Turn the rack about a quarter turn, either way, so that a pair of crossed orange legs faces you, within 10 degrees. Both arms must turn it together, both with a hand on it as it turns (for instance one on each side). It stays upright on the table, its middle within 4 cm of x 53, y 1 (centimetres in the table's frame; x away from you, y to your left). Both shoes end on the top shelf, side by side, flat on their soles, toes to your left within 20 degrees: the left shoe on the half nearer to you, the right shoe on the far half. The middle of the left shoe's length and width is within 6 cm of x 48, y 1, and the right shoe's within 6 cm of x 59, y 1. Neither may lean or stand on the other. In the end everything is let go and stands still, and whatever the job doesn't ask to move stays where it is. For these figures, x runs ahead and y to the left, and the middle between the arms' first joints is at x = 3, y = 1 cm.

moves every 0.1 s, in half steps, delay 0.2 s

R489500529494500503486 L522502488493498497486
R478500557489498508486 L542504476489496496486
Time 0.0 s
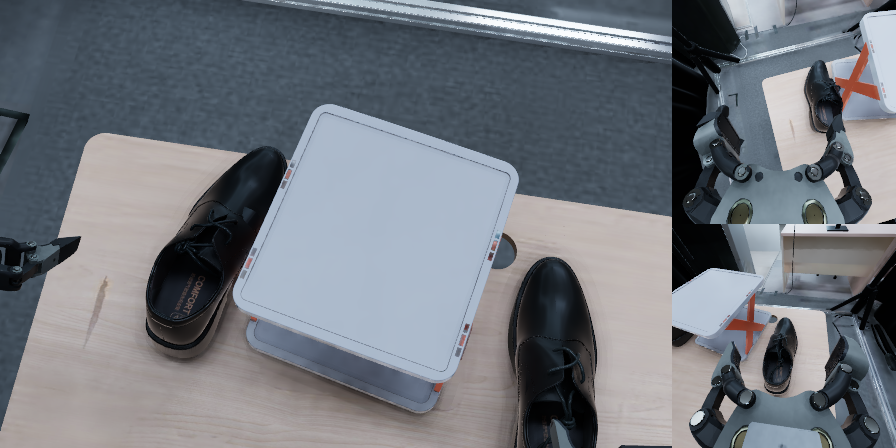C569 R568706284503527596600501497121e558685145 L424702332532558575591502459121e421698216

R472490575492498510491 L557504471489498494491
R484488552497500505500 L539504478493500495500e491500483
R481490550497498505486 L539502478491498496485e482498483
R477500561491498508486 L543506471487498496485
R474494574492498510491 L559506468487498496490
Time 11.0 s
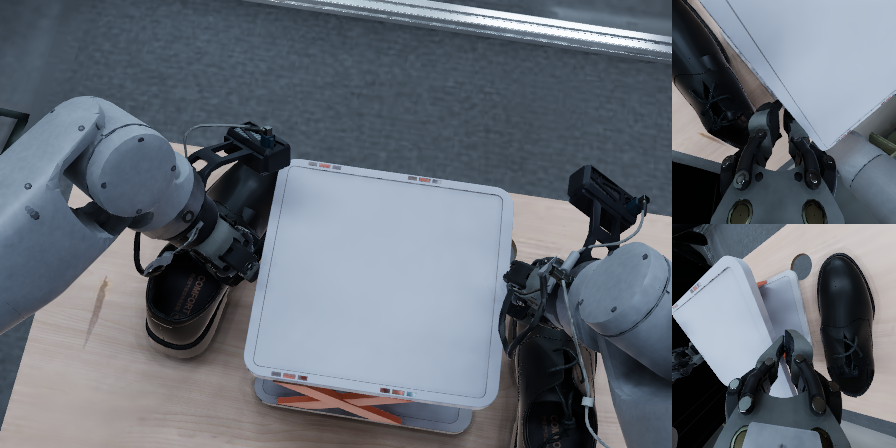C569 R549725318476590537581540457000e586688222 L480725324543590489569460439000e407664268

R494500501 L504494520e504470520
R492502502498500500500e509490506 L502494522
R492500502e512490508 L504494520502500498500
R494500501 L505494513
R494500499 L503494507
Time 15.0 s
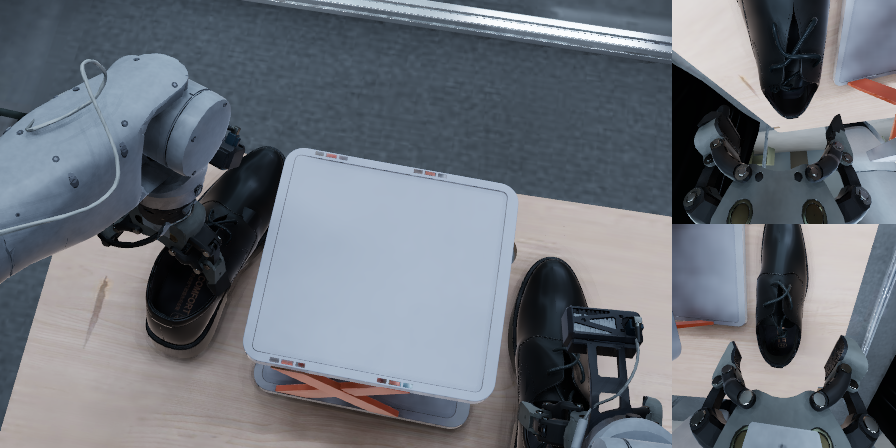C569 R566733287504592540600500491120e611672199 L456732327488597479587500451120e422640282

L490496510
L493498507
L497498505
hold
hold
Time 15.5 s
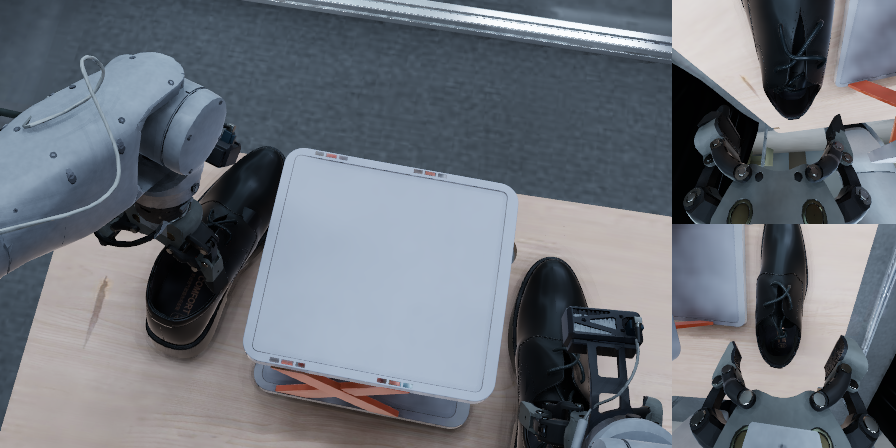C569 R566733287504592540600500491120e611672199 L455732328489597479588500453120e422639282

hold
hold
hold
R492528502 L503528495
R484556503500502500500 L509556492
R481574498 L511576486
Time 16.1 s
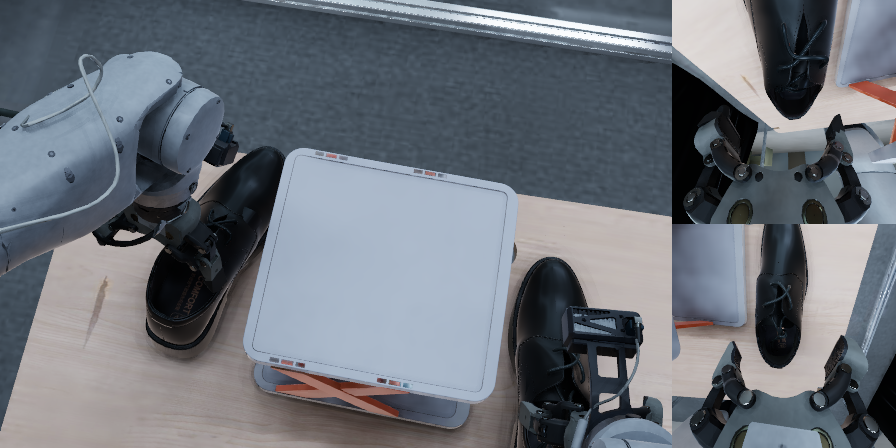C569 R566734287504591540600499491120e611673199 L455732329489597480589501454120e422640282

R483574497e463546487 L510578490
R489554496498500500492e468538484 L507556493498500500492
R489532496498502502492 L504534491498500500492
R496512501500502502460 L503514495498500500460
R498502502500502500460 L503508495498500500460
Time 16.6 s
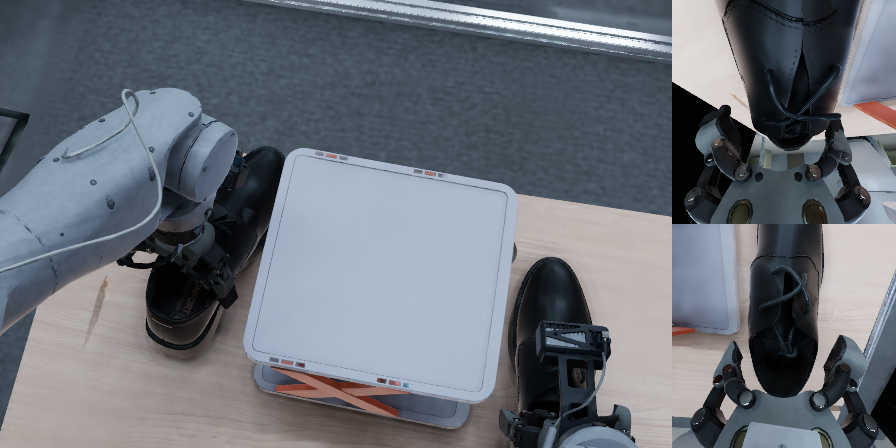C569 R563748287505592540600499491118e605681198 L457746328489597480589501454118e429648281

R500498502500500500465 L495506497500500500464
R498498502500500502477 L493506497500500500472
R500498500500500502477 L493506497500500502472
R500498500500500500478 L495506497498500502472
R500472500 L495476497
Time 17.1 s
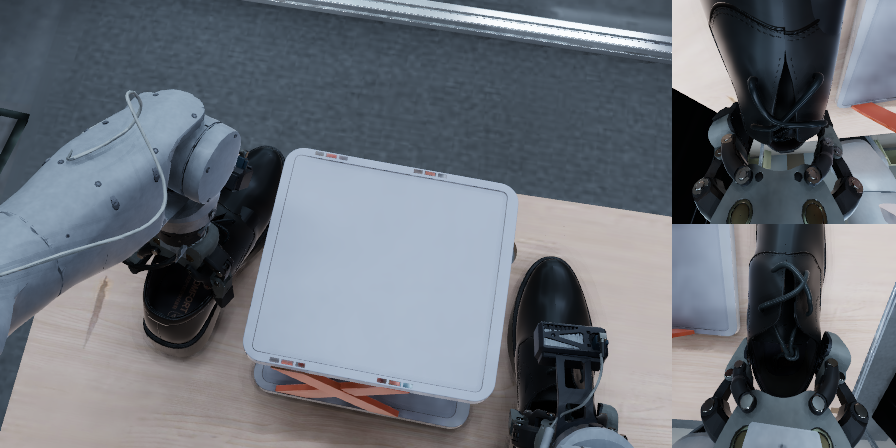C569 R563750288505592540599500490090e604682198 L458747327490597479589499454095e429648281

R500446502 L495446497500498500490
R507420513506494499490 L499414496505488495490
R516406521508490498490e522476500 L509398496510478488490
R525398524508486498490e526468499 L511396494513472485490e411424491
R530394527510484500490 L513396491513470485490e415432484
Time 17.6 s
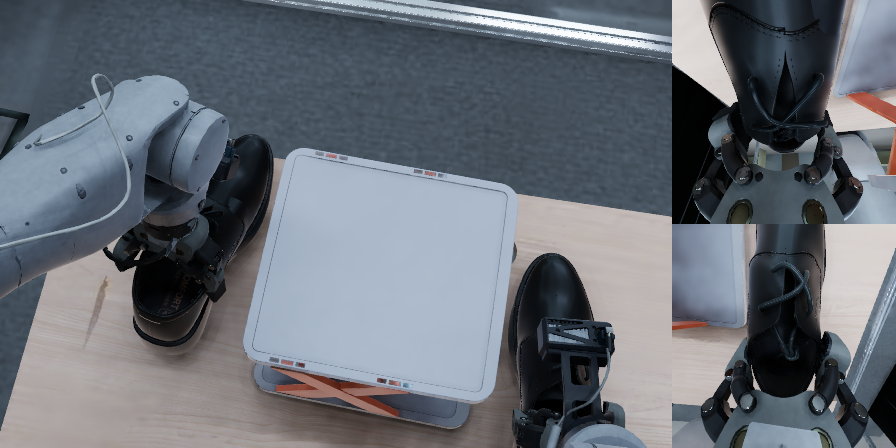C569 R562742286503592539600500491090e606679199 L456739326490597479591500459095e423643282

R531392525508482498490 L508398490513470485490
R534392526509484496490 L510398490513470483490
R532390528510484498490 L513396491513470483490
R532392526510482498490e532440508 L513396491513468485490
R534390526510484498490e532436508 L513396491515468485490
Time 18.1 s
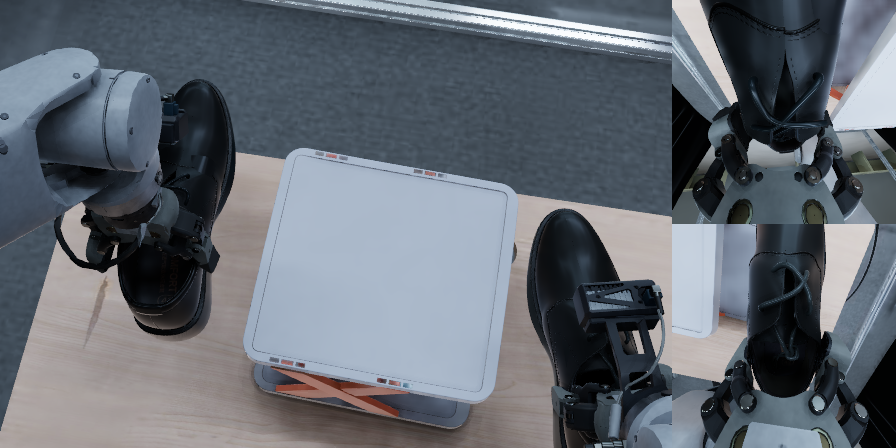C569 R568716291496591542600500509090e613669199 L458712323508599491599491489095e400628276

R536390526509484496490 L513396491515470483490
R524428520507492497490 L509434496510484488490
R515468513506500499490 L506472501505498495490
R505494503 L504494499
R503494504 L504496499
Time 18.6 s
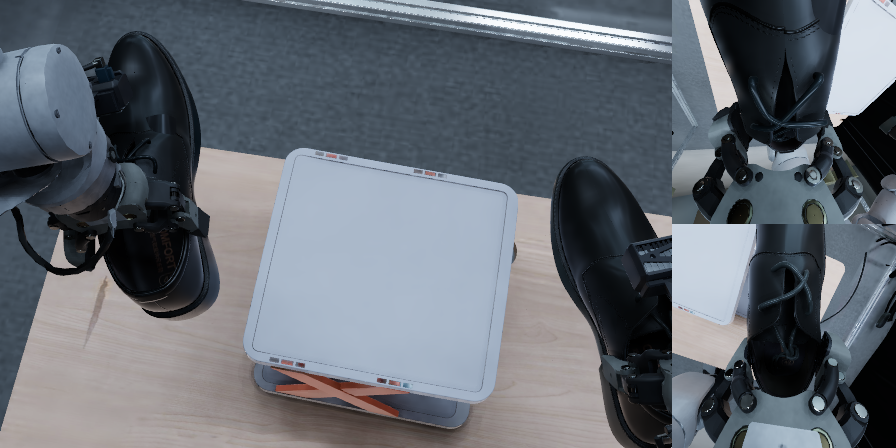C569 R573696295491589545598499521090e618659201 L459693321519598503597481511095e388623268

R503494506 L504496499
R503494506 L504496501
R503494504 L504496501
R501496504 L502496502
hold
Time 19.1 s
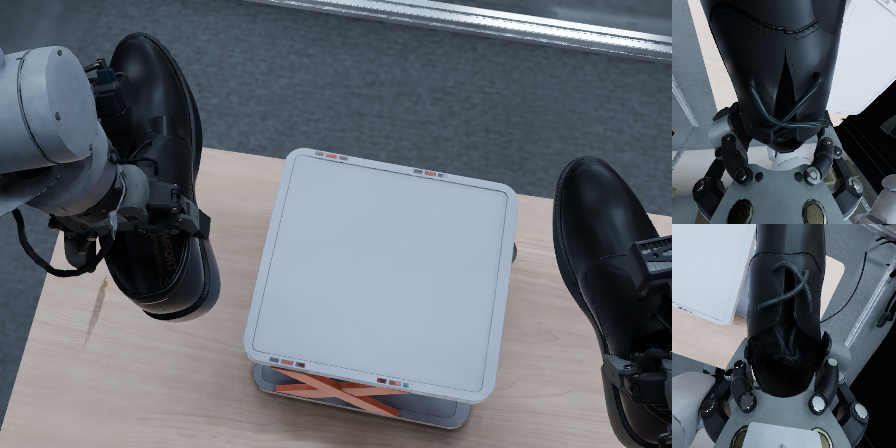C569 R574696295491589545598499521090e618659201 L459693320519598503598481511095e388623268

hold
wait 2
R477500519500484500490 L505498495497490496490
R456502537498468498490 L510498488497480493490
R442500546498462500490 L509500486497478493490
R438498549498462500490e481500569 L503502485495478495490
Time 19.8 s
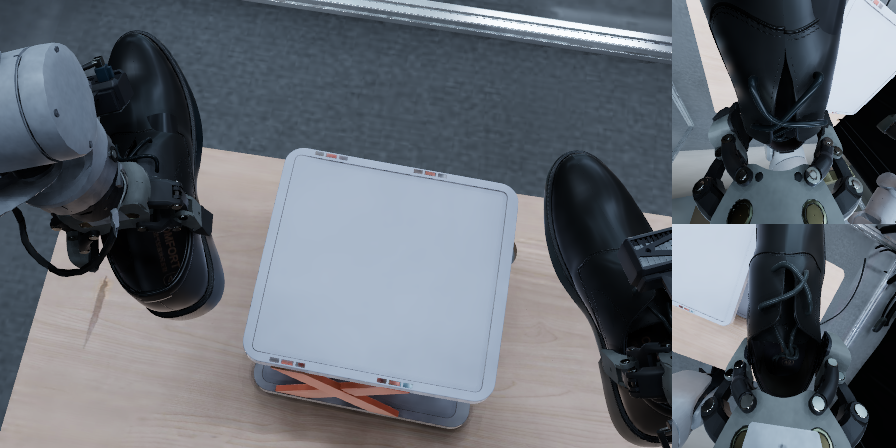C569 R572696297489589545596498528090e617660204 L460692320521598504596478515095e387622268

R440498548498462500490e483488569 L500498488497476494490
R444496548498462498490 L500500488497476494490
R444496549498464500490 L501502485495476495490
R438498547498462500490 L503502485495478493490
R440500546498462500490e471476569 L503500485495478493490
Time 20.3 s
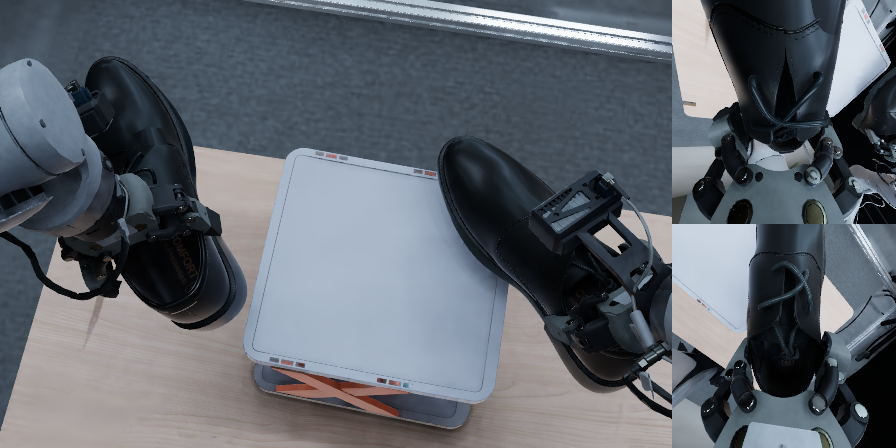C569 R558696309476590537580497559089e611661221 L463691317528596505589472536095e386614265

R437500545498462500490e471466569 L503500485495476493490e489490488
R446498547498464498490 L505500485497476493490
R444496548498464498490 L506502487497478493490
R440498546498462498490 L509502486495478493490
R438498547496462501490e446456569 L511502486495478493490e498482492
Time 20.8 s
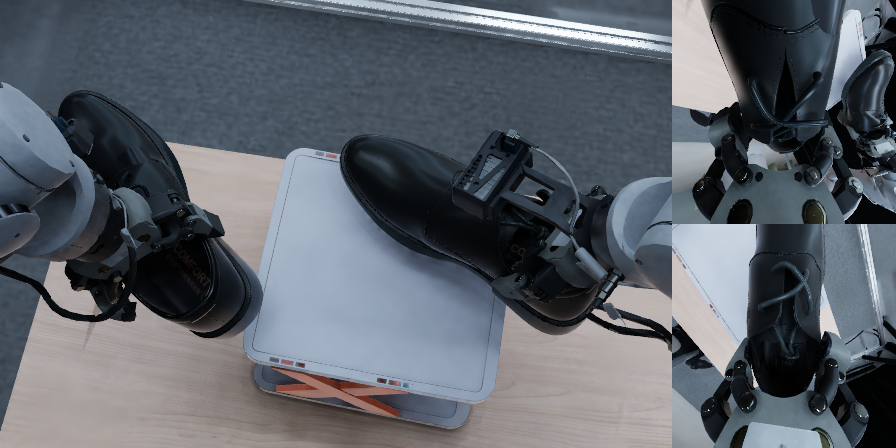C569 R544696320466591525556498583089e602658238 L465690313533594509578467554095e383612262

R437500545496462501490e442446566 L513500483494478491490e500474492
R446500547497464496490 L511500486495476495490
R458524535498474498490 L515502485495476495490
R466546523498482500490 L519502484495478493490
R483548507498492498490e482490512 L527502483493478493490
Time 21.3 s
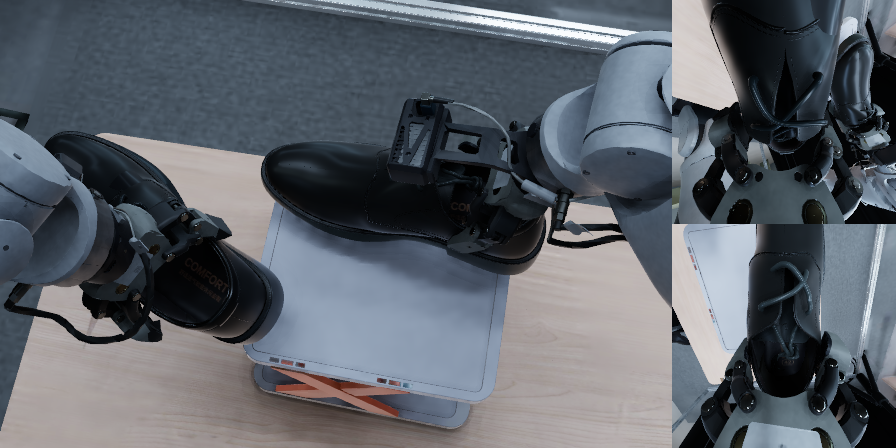C569 R531697332461591511526499597089e588650253 L469690310538592512562465570095e383609261

R491538498e501484504 L530502484491478496490e518480511
R502514498 L544504483491480498490e533476522
R508504500 L550504486491480498490
R504500501500502500528 L559506487490486500490
R502502500500500500528e506480501 L565506489488490502490
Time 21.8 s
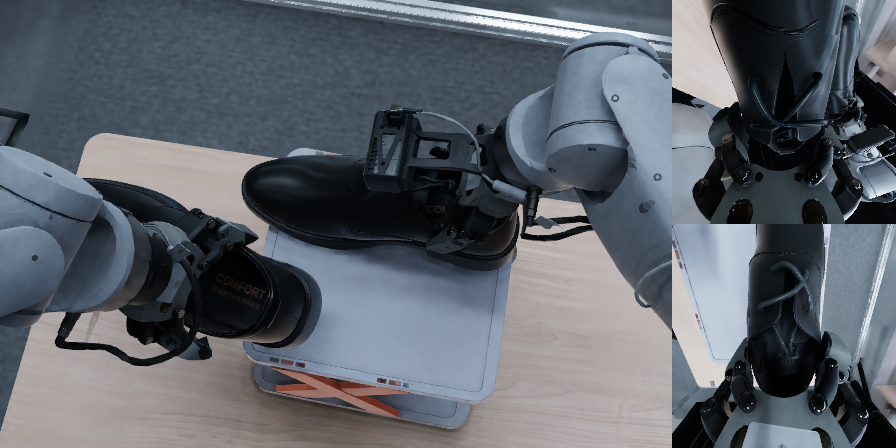C569 R527705333461592508520500598089e583648256 L478689307541590515544467584095e387606263

R502472500500500500522e511464504 L562506494491492504490
R510446498499500496505 L554504496493494503490
R502438502 L542504496492496502490
R520448490500506500500 L542506498492496502490e535514524
R541452480500510500500e548458476 L545506499492494502490e538520525
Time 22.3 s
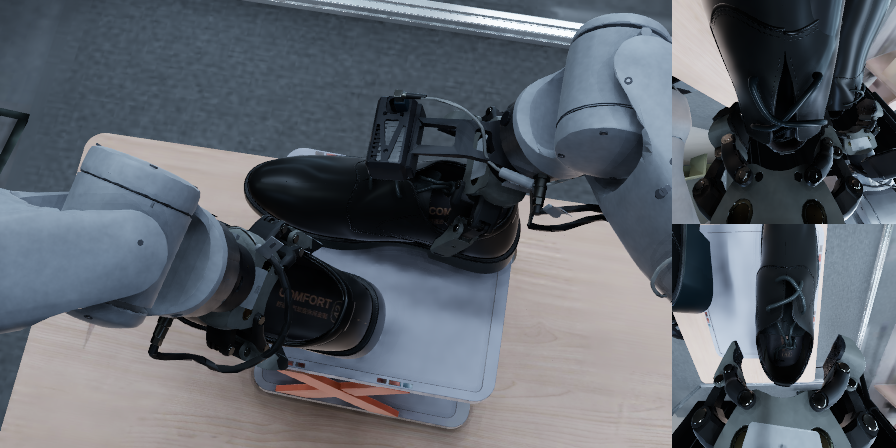C569 R527697333461592508520500598116e586642256 L493690304538592511537474589095e400603272

R549458480500510500500e552456474 L546506495492494502490
R559474476500512498500 L542504496494494501490
R566488471500514500500 L540504498494494501490
R573494466500516500500 L542506498492494502490e534530520
R548496476498510500500e540480466 L528506499494498501490e518536517
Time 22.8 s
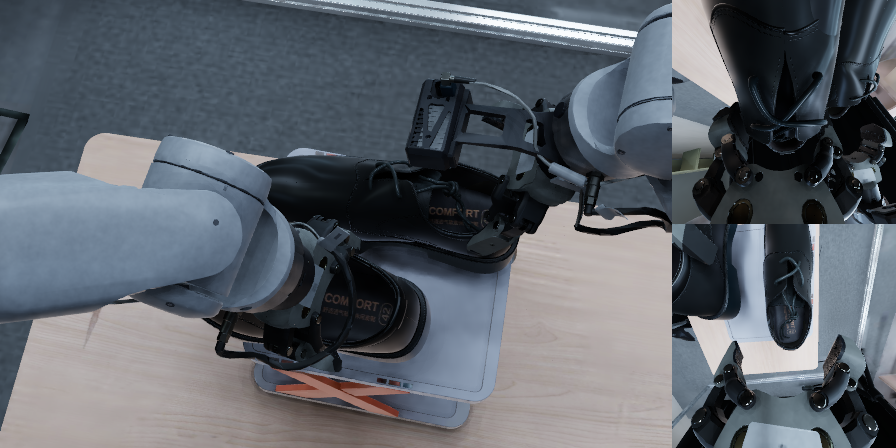C569 R537687329461591512528499596116e595635251 L504690304537593508533480592095e410605277

R544492477498510500500e536476466 L532506496494498499490
R557492471500514500500 L536506495492496502490
R571492466500516500500 L544504496492494502490
R546496477498510500500 L528504499496496501490e517542513
R544496477498510502505 L526506499496496503490e515556515
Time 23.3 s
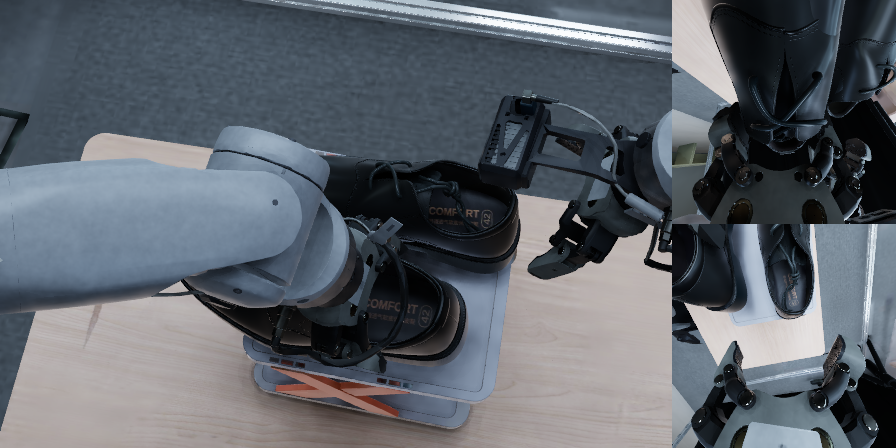C569 R551684322463592516538499593116e606632241 L513690303535593504530485594095e417610280

R553492469498514502505 L534512495490494502490
R570490464500518500500e540482441 L542512494490496502490
R544494477500510500500e525480461 L526510497494498503490
R520500490 L520522498491498508490e530552508
R501504496 L520536498488498512490e544566508
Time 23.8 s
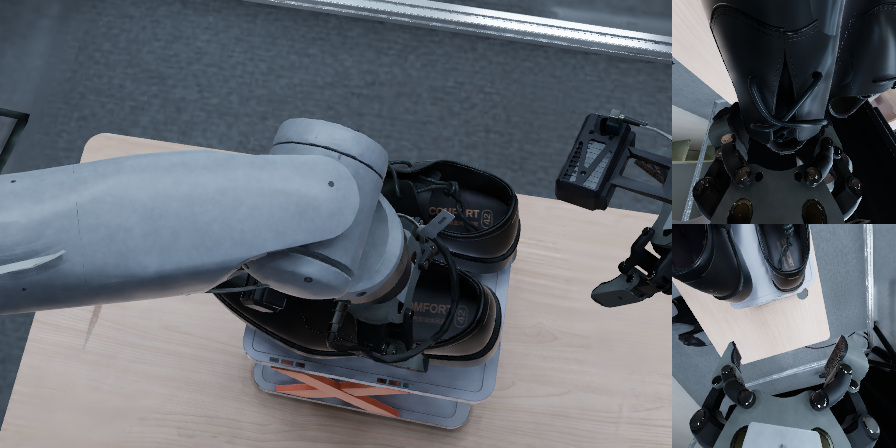C569 R564682316465592520547499588120e614630231 L521692303533594502527489596095e425618283

R499504496 L522546498488498512490
R499506496 L514548499489500514490
R498506498 L504540499494500509490e528552499
R498506498e500484498 L503534495
R500504498e502484498 L503520493
